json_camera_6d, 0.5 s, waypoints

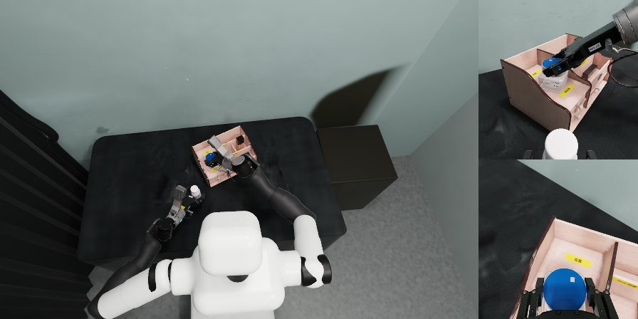R -139 -10 1397, -60 -16 79, 65 -67 36, 53. L -206 155 1356, 38 -51 77, 90 38 -20, 72. Camera 1369, 0 -47 -88
{"right": {"position": [-0.139, -0.010, 1.397], "rotation": [-0.471, -0.722, -0.506, 0.649, -0.672, 0.355], "gripper": 0.053}, "left": {"position": [-0.206, 0.155, 1.356], "rotation": [0.187, -0.770, -0.610, 0.904, 0.377, -0.199], "gripper": 0.072}}

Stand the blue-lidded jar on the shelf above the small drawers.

{"right": {"position": [-0.141, -0.009, 1.397], "rotation": [-0.471, -0.722, -0.506, 0.647, -0.673, 0.359], "gripper": 0.072}, "left": {"position": [-0.206, 0.154, 1.356], "rotation": [0.187, -0.775, -0.604, 0.904, 0.376, -0.202], "gripper": 0.033}}
